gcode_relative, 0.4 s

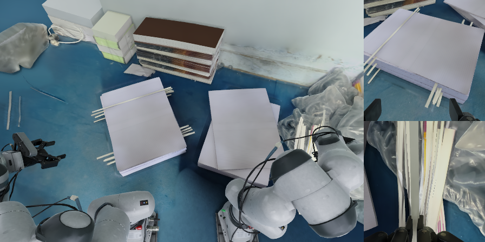R 248 -689 197, 27 -9 -96, -27 -96 2, 10. L 249 573 355, 52 -50 -69, -70 -71 0, 89. Camera -86 21 1237, 47 0 -88, -1 -100 -1

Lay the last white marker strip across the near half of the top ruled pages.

T1 G91 G1 X-0.8 Y0.4 Z-0.1 A-0.3 B0.1 C0.0 S0.0
T2 G91 G1 X0.0 Y0.0 Z0.0 A0.0 B0.0 C0.0 S88.7
